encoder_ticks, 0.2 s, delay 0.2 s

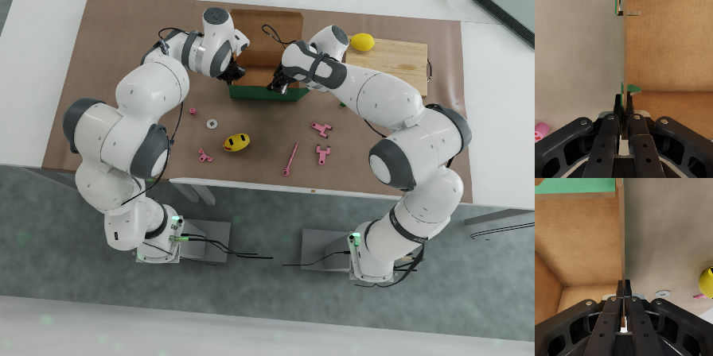R joints 35 14 -3 -116 48 138 88, 496 23 99, -4 56 -83, -100 -2 4, 4. L joints -82 11 55 -122 -11 130 -20, 513 177 85, 1 0 -100, 3 -100 0, 6. Camera -141 -8 1182, 26 1 -97, 8 -100 1
2447,2208,2019,730,2596,3617,3051,4,1120,2170,2672,660,1926,3522,1826,6

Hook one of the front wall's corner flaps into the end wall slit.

2445,2209,2020,725,2600,3616,3050,30,1122,2177,2669,658,1920,3524,1824,0
